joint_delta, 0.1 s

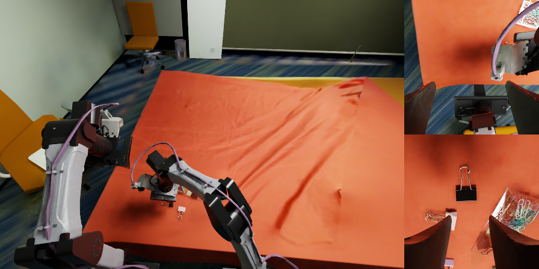R joints 50 121 101 -57 -11 -43, 272 113 68, -1 30 -95, 100 9 2, 46. L joints 12 85 110 -88 6 10, 270 276 299, 46 -1 -89, 0 -100 1, 87. Camera -80 -40 823, 70 4 -72, 6 -100 1

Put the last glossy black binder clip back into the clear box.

R502501492506500499501
